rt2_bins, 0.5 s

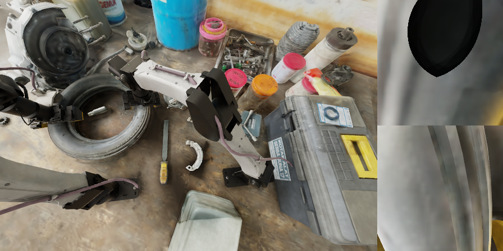R 341 157 34, 10 23 -97, 20 -96 -20, 94. L 289 471 37, 13 3 -99, 18 -98 -1, 94. Camera 44 1 542, 34 -8 -94, -10 -99 5

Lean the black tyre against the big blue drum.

0 128 129 128 128 128 128 116 128 128 129 128 128 128 114
